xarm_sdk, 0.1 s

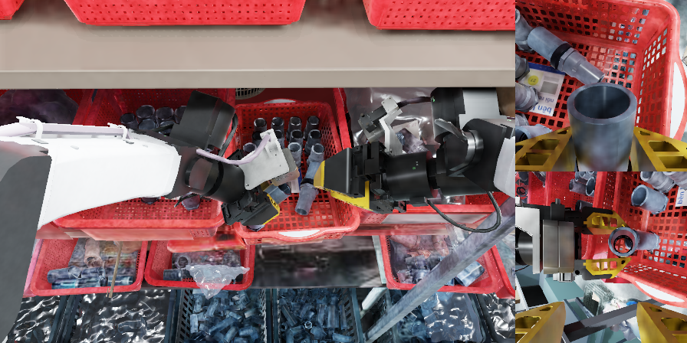R 332 -112 193, 26 79 -56, 16 -60 -78, 46. L 368 -29 100, 17 -66 -73, -97 -25 0, 33. Camera 52 -5 617, 58 -1 -81, -1 -100 0
right.set_servo_cartesian([332.0, -111.6, 193.1, -125.6, -16.4, -6.6])
right.set_gripper_position(415)
left.set_servo_cartesian([368.2, -28.8, 100.3, -179.7, -43.1, -75.7])
left.set_gripper_position(297)

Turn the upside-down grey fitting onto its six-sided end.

right.set_servo_cartesian([343.3, -98.6, 191.8, -131.3, -17.6, -4.7])
right.set_gripper_position(416)
left.set_servo_cartesian([352.0, -28.8, 119.3, -178.5, -53.5, -87.1])
left.set_gripper_position(0)
